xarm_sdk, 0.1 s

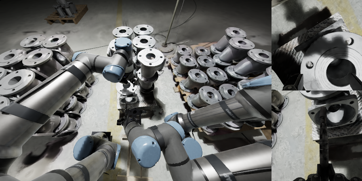R 164 72 424, 43 34 -84, 6 -94 -34, 16. L 409 61 453, -1 0 -100, 40 92 0, 79. Camera 82 -1 962, 47 2 -88, 2 -100 -1
right.set_servo_cartesian([163.9, 72.0, 423.8, -157.8, -24.9, -6.0])
right.set_gripper_position(155)
left.set_servo_cartesian([409.0, 61.3, 452.6, -180.0, -0.7, 156.4])
left.set_gripper_position(771)

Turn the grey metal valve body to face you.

right.set_servo_cartesian([169.9, 70.7, 409.0, -156.3, -22.0, -5.0])
right.set_gripper_position(0)
left.set_servo_cartesian([425.0, 151.3, 481.3, -180.0, -0.6, 156.3])
left.set_gripper_position(769)
